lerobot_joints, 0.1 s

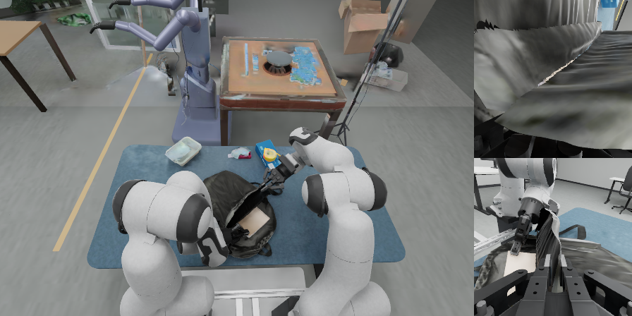R joints 9 35 -12 -103 55 79 160, 487 -62 186, -53 78 -34, 80 59 10, 9. L joints 9 10 -26 -166 -131 127 30, 310 16 68, 36 -78 -51, 43 -35 83, 4. Camera -98 78 1133, 62 -1 -78, 2 -100 3
{"right_j1.pos": 8.7, "right_j2.pos": 34.6, "right_j3.pos": -12.2, "right_j4.pos": -102.6, "right_j5.pos": 54.6, "right_j6.pos": 78.8, "right_j7.pos": 159.7, "right_grip.pos": 11, "left_j1.pos": 9.1, "left_j2.pos": 10.4, "left_j3.pos": -26.1, "left_j4.pos": -165.7, "left_j5.pos": -130.8, "left_j6.pos": 127.4, "left_j7.pos": 29.6, "left_grip.pos": 5}

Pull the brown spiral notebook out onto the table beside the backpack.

{"right_j1.pos": 9.5, "right_j2.pos": 35.4, "right_j3.pos": -13.3, "right_j4.pos": -102.0, "right_j5.pos": 55.6, "right_j6.pos": 79.2, "right_j7.pos": 159.6, "right_grip.pos": 1, "left_j1.pos": 12.9, "left_j2.pos": 9.8, "left_j3.pos": -23.6, "left_j4.pos": -169.0, "left_j5.pos": -112.2, "left_j6.pos": 118.7, "left_j7.pos": 26.2, "left_grip.pos": 0}
